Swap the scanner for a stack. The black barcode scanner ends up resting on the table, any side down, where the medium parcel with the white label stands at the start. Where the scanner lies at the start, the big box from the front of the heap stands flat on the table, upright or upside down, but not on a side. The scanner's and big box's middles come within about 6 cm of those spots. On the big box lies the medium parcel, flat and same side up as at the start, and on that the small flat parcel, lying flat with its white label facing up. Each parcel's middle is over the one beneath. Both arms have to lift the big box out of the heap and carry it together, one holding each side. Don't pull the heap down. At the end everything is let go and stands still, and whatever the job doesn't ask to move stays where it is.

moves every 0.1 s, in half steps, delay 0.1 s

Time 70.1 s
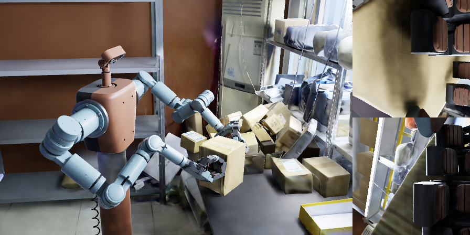C521 R544669575560433544445426462000e441685532 L566675613477494403542590485037e502669703 E500550

R509514487502498499500 L501514489500498500500
R511516487502496499500 L502518487500496500500
R510518483500496500500 L500518485500496500500
R509514487 L501512489
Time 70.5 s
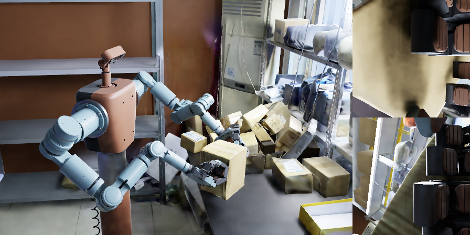C521 R546673572558433545446426460000e439686529 L567679611479495402542590486037e500669701 E500550

R509514487500496500500 L501512489500498500500
R511516487502494499500 L502516487500496500500
R512518482502496499500 L502520485502496499500
R507514488 L501514487
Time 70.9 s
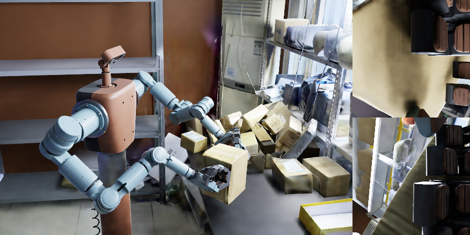C521 R548677569557432547447426458000e438686526 L568682608482495402543590488037e499669699 E500550

R509514489500498500500 L501514489500498500500
R511516487500494500500 L502516487500496500500
R510518485 L502518485500496500500
R509514487502498499500 L501512487
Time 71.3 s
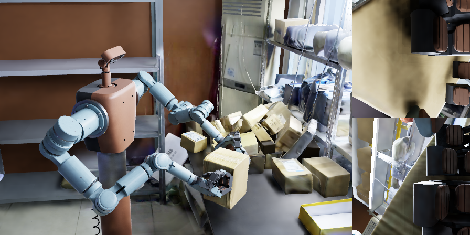C521 R550681566555433549448426456000e436686523 L568686606485495401543590489037e497669696 E500550

R509512489502496499500 L499512490500498500500
R510516485500496500500 L502516487500496500500
R512518484500496500500 L502518485500496500500
R509512489 L501512487
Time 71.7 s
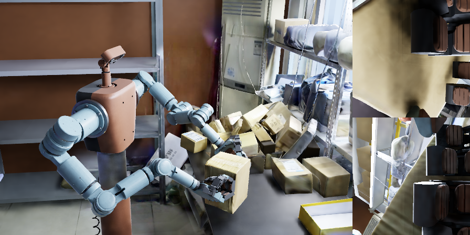C521 R552684563554432551450426455000e436686521 L569690604488495401543590491037e495668693 E500550

R509512487502496499500 L501512487500498500500
R511516487 L502516487500496500500
R510518485499496498500 L502518485500496500500
R507512490 L499512490
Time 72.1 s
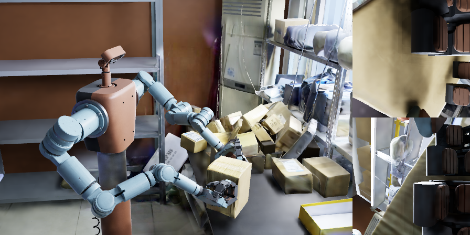C521 R554688560552432552451427453000e435685520 L570694601491495400544590492037e494666690 E500550

R507514490 L499514490502498499500
R509518489502496499500 L503520489500496500500
R507518490 L501520489
R507518490 L499520490500498500500
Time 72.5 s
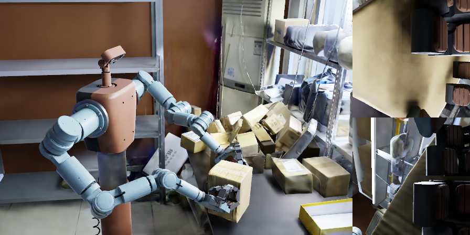C521 R556692558550431553451427451000e435685519 L571698599494496400544589493037e492663686 E500550

R507522494500498500500 L500522492
R503516497 L498516494
R503516497 L499516496
R502522499 L499522496
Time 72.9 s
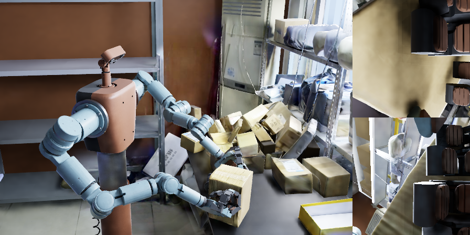C521 R557696556549431553452427451000e435685519 L571702598495496400545589494037e491660684 E500550

R501524502 L497526497
R501524502 L498526499
R501518502 L498518499
R501512502 L497512497e489492484
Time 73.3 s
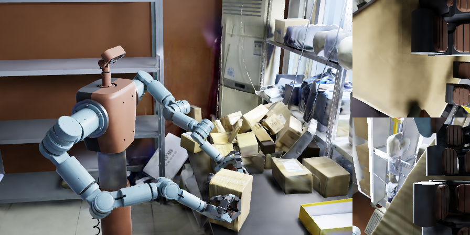C521 R557701556550431553452427451000e434686520 L571707598495496400545589494037e491657682 E500550

R501504502 L499504498e490496486
L498502499
R496500495 L501502504
R490500488 L504500507e498524509
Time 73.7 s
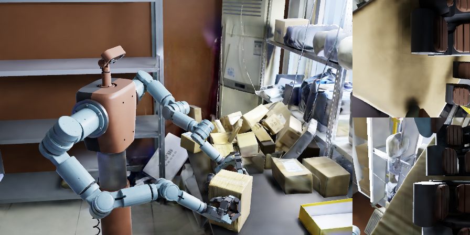C521 R557702556549431553452427451000e434686520 L571707598495495400544589493037e490657681 E500550

R489498484 L505500511e496526509
R491498484 L506500513
R493490483498498501514 L507498510
R493482483498498499506 L507496509
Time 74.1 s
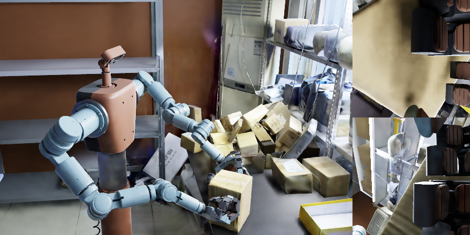C521 R555701554549431554452428450002e433686518 L572707599494495400545589493036e490662684 E500550

R494478481 L505496509
R497486488 L504498507
R504484491495500497509 L502496506502498499500
R505478490491500496509 L501492504
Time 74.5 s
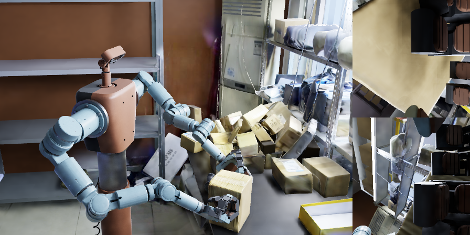C521 R554698551548431555452427451005e432685515 L573706601494495400545589493036e491664686 E500550

R507476488491500496500 L503488503499500498500
R509476487492500494500 L504488505
R509476487492500494500 L502492506501500498500
R507476488491500496500 L502492506
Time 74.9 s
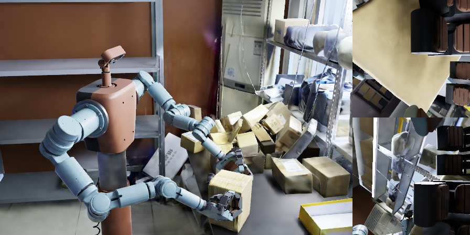C521 R556692548545433559449426456009e433683513 L573704602494496400546589494036e491666687 E500550

R504482493493500498500 L501494504
R506484492495500497512 L500488500501500496531
R507480490493500496512 L498482499502498493531
R509474487491498496505 L498482499502498493513
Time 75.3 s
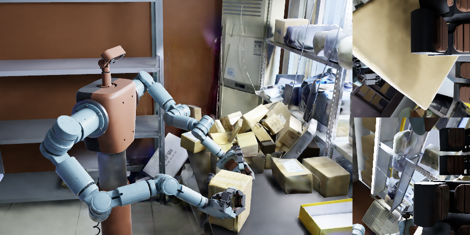C521 R557688546543435563447425459017e434681512 L573702603495497400548588495059e491667688 E500550

R509474487491498496500 L498480499504500493500
R509474487492500494500 L496480499504500493500
R507478490493500496500 L496480499502500493500
R505484490493500498500 L498486499
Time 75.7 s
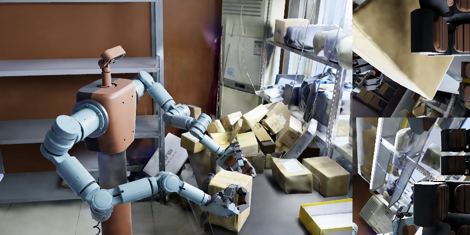C521 R559683544541438567445424464019e436678510 L573698603495500400553585497065e491667688 E500550

R507480490493500496512 L498484499503500495529
R509478489493500496513 L498480499504500491529
R509476489493500496505 L497480497504500491511e507494504
R507476488490500495500 L496480499504500493500e507492504
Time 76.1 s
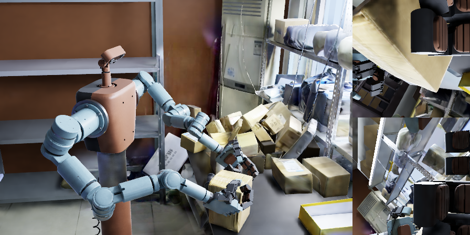C521 R561678541539441571443424468031e437676510 L572694602495502400557582499092e490667688 E500550

R507476488490500495500e507496504 L498478499504500493500
R509476487491500496500e508496506 L498480499502500493500
R508480491 L498484499502500493500
R506480492495500497512 L498484499502500493529
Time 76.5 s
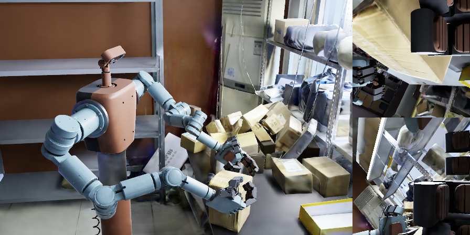C521 R562674539537446575441424474031e438674509 L571690602496505400561579501092e491666688 E500550

R507478490492498494512 L495482497502500493529
R509476489490498495505 L497478497504500493511
R509476487491500496500 L497478497504500493500
R509476487493500496500 L496478499502498491500
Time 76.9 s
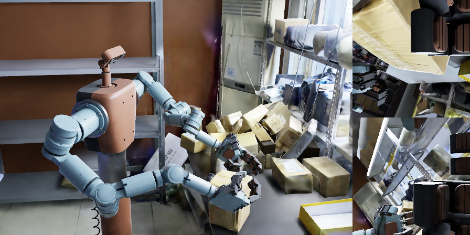C521 R564669537534449579438424478041e440672509 L571687602496508400565576504120e491666687 E500550

R507476488493500496500e509498508 L496480499504500491500
R506480492493500496500e507502510 L497484497503500495500
R504492499 L499492498
hold
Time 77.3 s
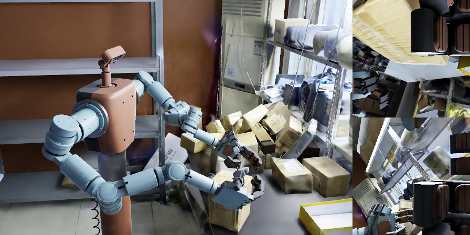C521 R565665534533452581436425482041e441671509 L570683602497510401569572505120e490666687 E500550

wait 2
B503498506
B505497511
B507496517
B508496518
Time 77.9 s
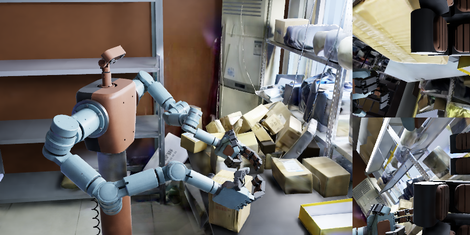C521 R566665534533453582436425482041e443671509 L571683602498510400569572505120e490665687 E500550

B508496521
B508496521
B508496521
B508495521
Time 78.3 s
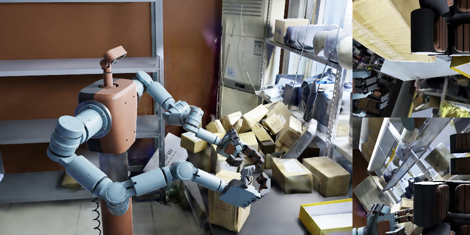C521 R572665538530453583437425480041e449671509 L574683606501510400569572508120e490665688 E500550

B508495521
B508495521
B508496521
B508496521
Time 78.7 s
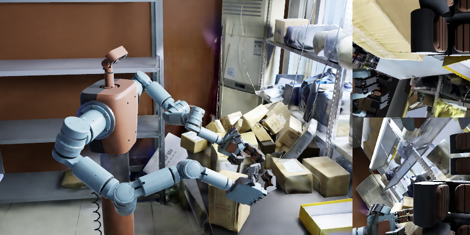C521 R578665543526453584438425477041e456671508 L577683610505510401568572511120e490665689 E500550

B508496521
B508495521
B508495521
B508495521
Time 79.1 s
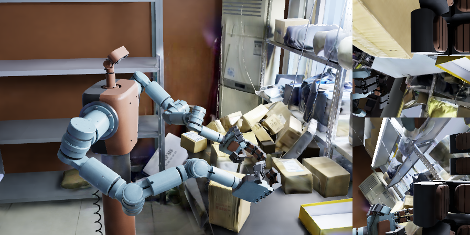C521 R583665548523453585439425475041e463671508 L580683615509510401568572513120e490665690 E500550

B508495521
B508496521
B508496521
B508496521
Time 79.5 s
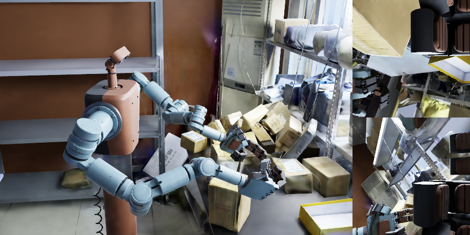C521 R589665552520453586440425472041e470671508 L582683620513510401567572516120e490665691 E500550

B508495521
B508495521
B508495521
B508495521
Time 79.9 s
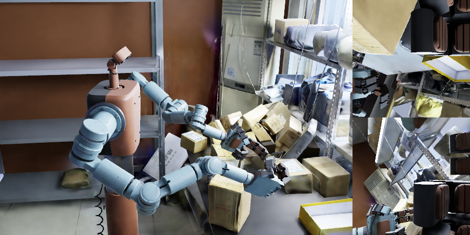C521 R594665558516453587441425470041e477671509 L585683625517510402567572519120e489665692 E500550

B508496522
B508496521
B507496521
B508495521
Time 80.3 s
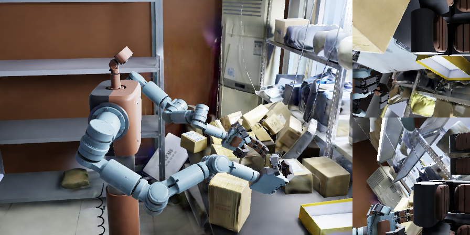C521 R599665563513453587442425468041e484671510 L587683630521510403566572521120e489665693 E500550

B508495521
B508495521
B508495521
B508495521
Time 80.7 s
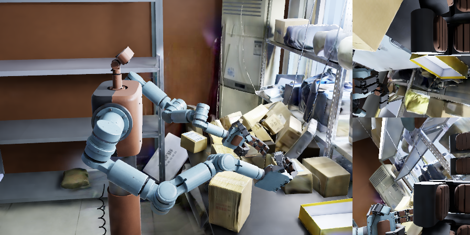C521 R603665569509453588444425465041e491671511 L589683635525510404565572524120e489665694 E500550

B506496516
B503498510
B501499505
hold
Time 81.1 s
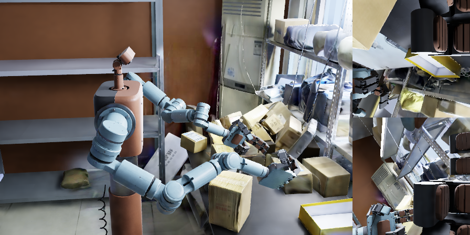C521 R607665573507453588445425464041e496671512 L590683639528510404564572526120e488665695 E500550

hold
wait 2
L500498502502500498500e500502504
L500494508506502496500e502504510
L500490514512502492500e505506518
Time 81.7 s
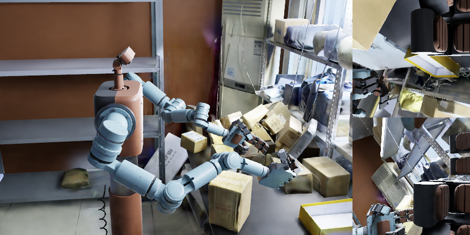C521 R607665573506453588445425463041e496671512 L590682639528511405565571527120e488666696 E500550

L499486522518502489500e507504522
L497482526526504487500e509506530
L495482530531504483500e511506536
L489484532535504481500e512506544
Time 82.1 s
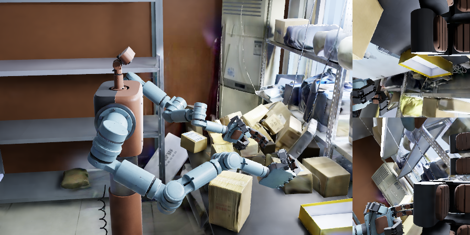C521 R607665573506453588445425463041e496671512 L589679644527524407571560536120e490667702 E500550

L481490535539504481500e514506551
L475496537541506481500e514504559
L469506541545508482500e514502565
L460518547549508484500e512500570
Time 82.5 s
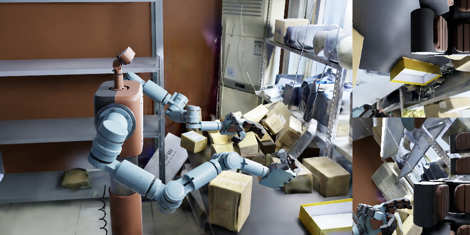C521 R607665573506453588445425463041e496671512 L585678652528547417580537548120e493668713 E500550

L452530552551508486500e510496572
L446542562550508488500e507492576
L442554572550508492500e503490580
L435562584552508496500e501484580
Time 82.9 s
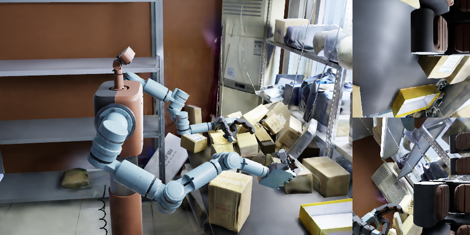C521 R607665573506453588445425463041e496671512 L574686664530573439585509552120e494667729 E500550

L429570598552508500500e497480580
L424572609550506504500e493476580
L420570619550504508500e491474576
L416564627548504510500e488472572
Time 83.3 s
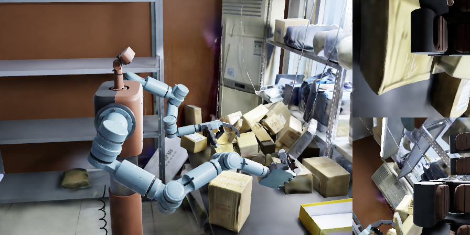C521 R607665573506453588445425463041e496671512 L557701687526592471588490547120e494663746 E500550

L413558635544502511500e486470570
L411550639544500515500e482470563
L409538637541498517500e480468559
L410528629535496517500e480470551
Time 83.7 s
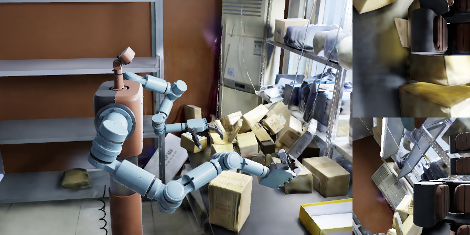C521 R607665573506453588445425463041e496671512 L538713716516599504590484541120e490656761 E500550

L414518621531496517500e480472545
L418508611529496517500e481472541
L425502597525494517500e483474535
L435498580522494515500e485478528
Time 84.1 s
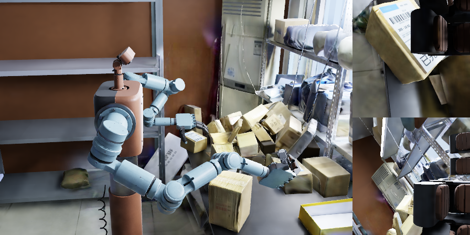C521 R607665573506453588445425463041e496671512 L520716742503596528590485540120e486650770 E500550

L450496562518496513500e487482522
L462496545512498508500e489486516
L479496525506498504500e494492508
L492500510e498496504
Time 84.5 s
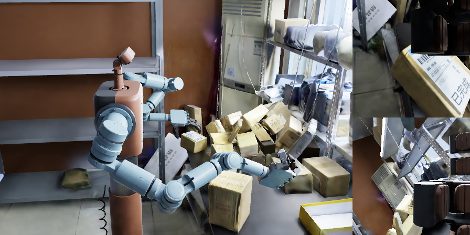C521 R607665573506453588445425463041e496671512 L510715754495592539590487541120e484647775 E500550

hold
hold
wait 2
L506504510498496498500
L511508518496492498500
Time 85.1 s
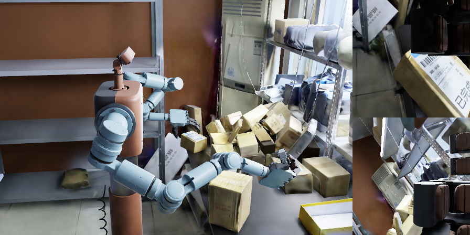C521 R607665573506453588445425463041e496671512 L509716755494592539590488542120e483647776 E500550

L513510522498492498500
L513508522498492496500e471500527
L513508522496492496500e467502531
L513510524496490498500
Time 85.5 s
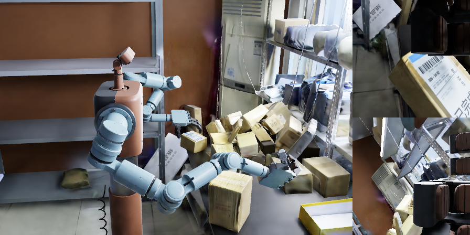C521 R607665573506453588445425463041e496671512 L513717759494593536587487548121e480646779 E500550

L509508518498492498500
L509508516498494496500
L511512518498492498500e479506515
L511514520498492498500e475506517
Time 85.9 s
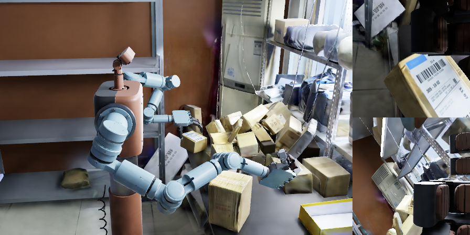C521 R607665573506453588445425463041e496671512 L515720764494594534584486553121e477647781 E500550

L511512522496492496500
L511514520496492498500
L508510514
L506512510500496498500
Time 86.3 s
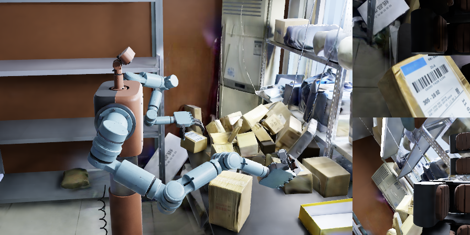C521 R607665573506453588445425463041e496671512 L518722768494595531580486558121e473648783 E500550

L506520510498496498500e482520507
L506526508498496500500e478522509
L504518510
L500520504
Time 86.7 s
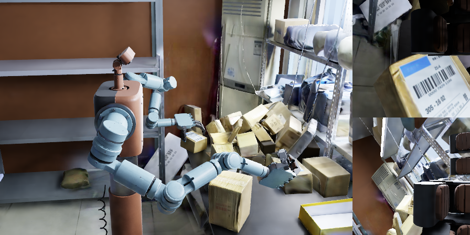C521 R607665573506453588445425463041e496671512 L519727770494595530578486561121e471652784 E500550

L498526502
L498528500
L500518500
L500508500
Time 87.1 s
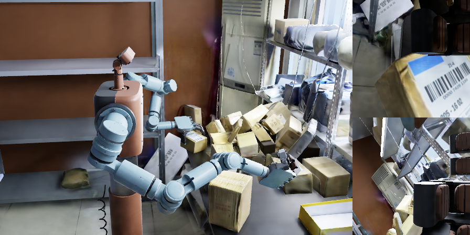C521 R607665573506453588445425463042e496671512 L519732771494595530578486561121e471655783 E500550

L500504500
L500502500500500500460
L500500500500500500460e492504504
L500500500500500500460e492504506
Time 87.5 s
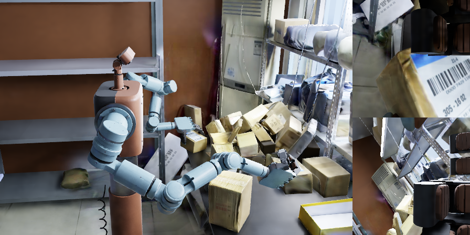C521 R607665573506453588445425463042e496671512 L519732770494595530578486561102e471656783 E500550

L498500500500498500460
L500500498500500500460
L500500500500500500460
hold
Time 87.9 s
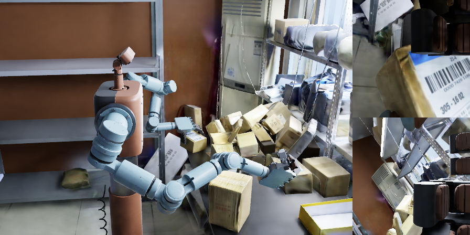C521 R607665573506453588445425463042e496671512 L519732770494595530578486561100e470656783 E500550

hold
hold
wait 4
L500488500
L500476500
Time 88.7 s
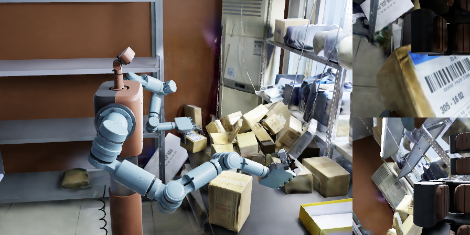C521 R607665573506453588445425463042e496671512 L519732770493595530578486561100e470656783 E500550

L502470500
L502476500
L500478498
L498474498500502498490e482488513
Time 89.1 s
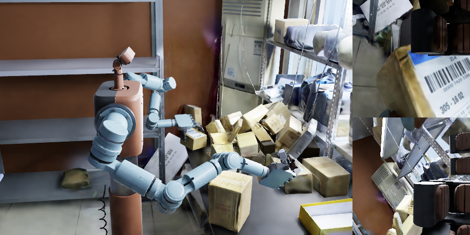C521 R607665573506453588445425463042e496671512 L519727770494595530578486561100e469652785 E500550

L498472498502504496490e477488517
L496472498
L498474496
L500476498500502498490
